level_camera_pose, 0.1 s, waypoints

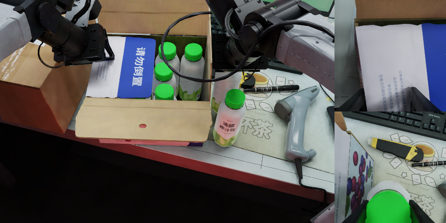R 134 543 481, 2 85 53, 100 -1 -1, 38. L -144 561 505, 36 86 37, 93 -33 -14, 44. Camera 751, 0 84 54, 100 0 0
R533636370502585553600499499038 L464640376536586537593467486044

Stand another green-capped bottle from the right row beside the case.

R534642368503584554600499496000 L465647374534589530594469487041
